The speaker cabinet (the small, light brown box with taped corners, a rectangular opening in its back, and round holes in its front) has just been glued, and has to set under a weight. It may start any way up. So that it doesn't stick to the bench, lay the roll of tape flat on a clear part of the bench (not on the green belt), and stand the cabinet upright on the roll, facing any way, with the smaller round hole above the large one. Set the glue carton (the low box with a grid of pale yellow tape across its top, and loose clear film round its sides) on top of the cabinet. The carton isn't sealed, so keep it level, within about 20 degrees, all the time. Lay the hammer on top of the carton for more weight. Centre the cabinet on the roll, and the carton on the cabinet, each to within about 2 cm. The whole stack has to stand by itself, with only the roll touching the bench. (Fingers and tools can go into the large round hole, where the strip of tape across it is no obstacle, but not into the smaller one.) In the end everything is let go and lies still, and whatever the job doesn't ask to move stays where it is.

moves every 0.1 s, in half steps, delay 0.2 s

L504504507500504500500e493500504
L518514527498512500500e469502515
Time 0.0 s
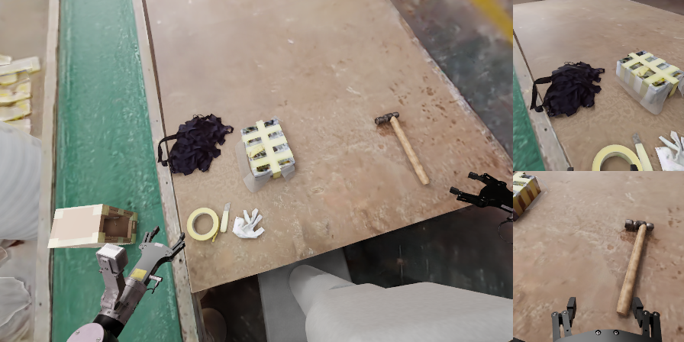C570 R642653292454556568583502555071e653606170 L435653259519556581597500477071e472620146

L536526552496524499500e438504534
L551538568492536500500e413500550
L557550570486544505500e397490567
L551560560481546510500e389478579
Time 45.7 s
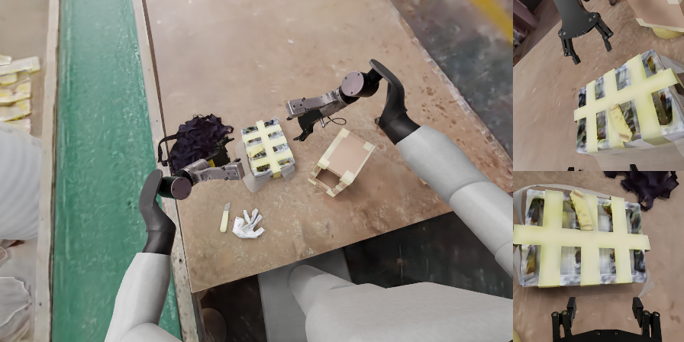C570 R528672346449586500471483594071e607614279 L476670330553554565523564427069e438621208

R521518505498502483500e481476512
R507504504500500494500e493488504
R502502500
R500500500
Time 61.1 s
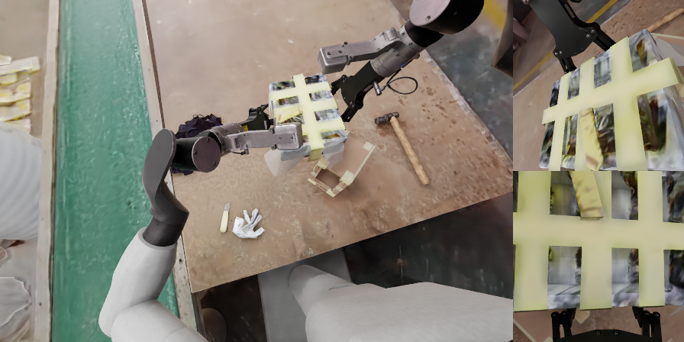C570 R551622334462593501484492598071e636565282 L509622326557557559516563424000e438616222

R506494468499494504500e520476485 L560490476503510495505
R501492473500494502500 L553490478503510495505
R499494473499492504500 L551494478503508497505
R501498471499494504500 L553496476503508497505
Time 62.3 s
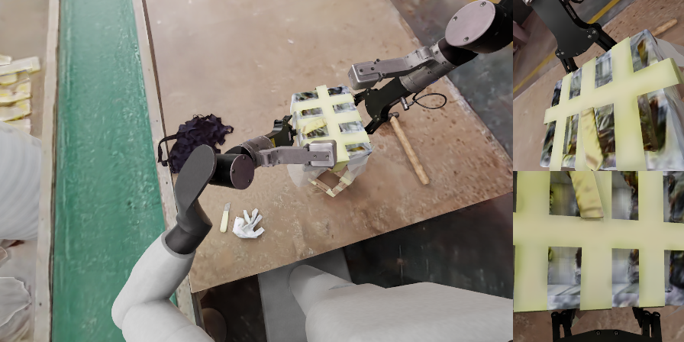C570 R565626327462593501485493599071e650562274 L523626320557557559515563424000e441620223

R503500470499494504500 L556494475503508495505
R503500472499494504500e515488483 L554494474503508495505
R503502470499492504500e515486483 L556494475503510495505
R505500470499494504500 L556494475503510495505
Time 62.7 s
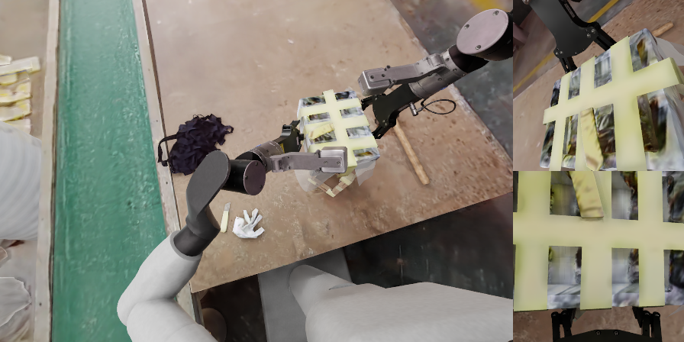C570 R570628325462593502485492599071e654562270 L528628317557557559515564424000e442622223

R503500470499494504500 L554496474501508494505
R503500470499494504500 L554496474501508496505
R501500471499492504500 L552494474503508497505
R501500473499492504500 L550490475503508495505
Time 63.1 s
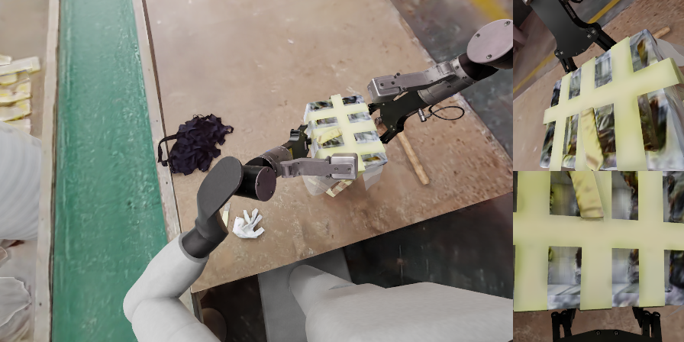C570 R575630322463593502486492599071e657562267 L533630315557557559515563424000e444623224

R499500473499494504500 L549492477503508495505
R496500474499494504500 L547492479503510495505
R494498476497494503500 L545490478503510495505
R491498477497492503500e504488493 L542490480503508495505
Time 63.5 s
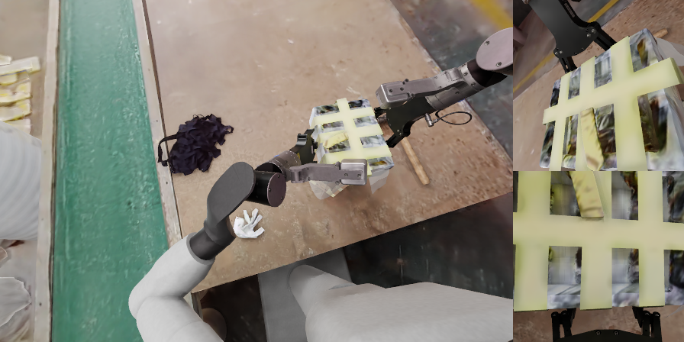C570 R579631321463593502486492599071e660563264 L537632313558557559515563424000e446624224

R489500479499492504500e502488492 L540492481501508494505
R487500478499494506500 L535494482501508494505
R485500478499494506500 L533494484503508497505
R485500480499494506500 L533494484503508497505
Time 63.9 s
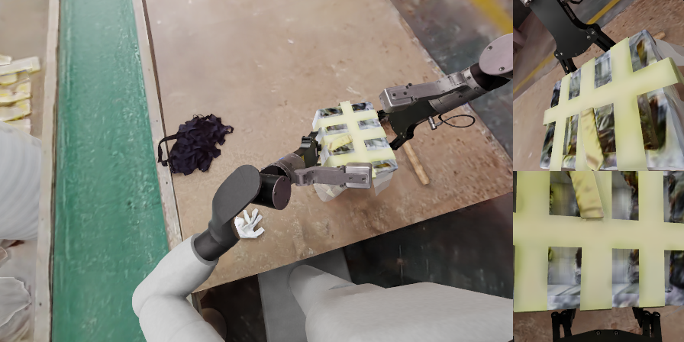C570 R581633320463593502485492599071e661562262 L539633312558557559515563424000e446625225

R485500480499494504500 L535492484503508495505
R485502480497494503500 L535492484501508494505
R485502480497494503500 L533492484501508494505
R482502481497494503500 L533492484503508495505
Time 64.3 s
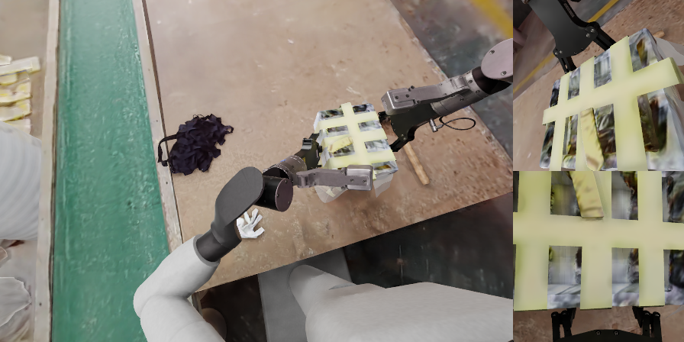C570 R582634319463593502486492599071e662563261 L540634312558557559514564424000e447626224

R480502483499492504500 L531494485503508495505
R480504483499492504500 L531494485501508494505
R480504483499494506500 L531494485501508494505
R480502483499494506500e496490501 L531494485503508497505
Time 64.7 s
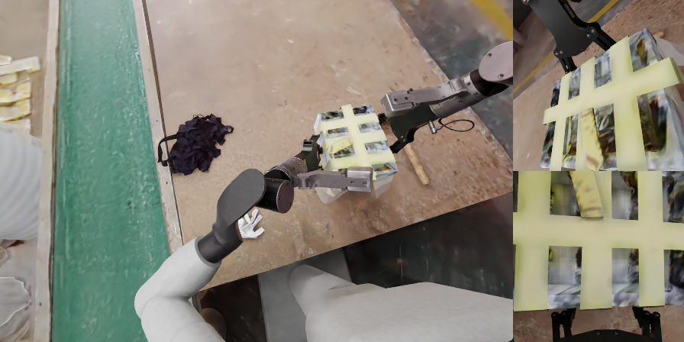C570 R582635319463593502486492599071e662563261 L540636312558557559515564424000e447627223

R480502481497494503500e495488503 L531494485503510497505
R477498484499492504500 L530494487501508494505
R477498484499492504500 L528494486501508494505
R478498482497492503500 L529492485501508494505
